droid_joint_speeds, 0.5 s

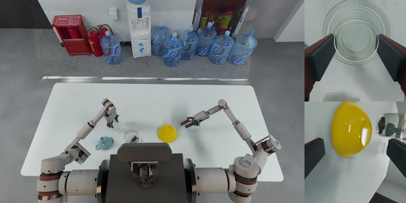R joints 143 -46 -144 -75 -60 -85 6, 436 -250 86, -22 81 -54, -13 52 84, 76. L joints -113 -79 133 -104 -25 113 -108, 475 266 51, -1 1 -100, 86 -51 -1, 51. Camera -106 -21 1305, 53 0 -85, -1 -100 -1

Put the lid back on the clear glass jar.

[0.00, 0.00, 0.00, 0.00, 0.00, 0.00, 0.00, 0.00, -0.24, -0.17, -0.06, -0.30, -0.19, 0.56, -0.26, 0.52]
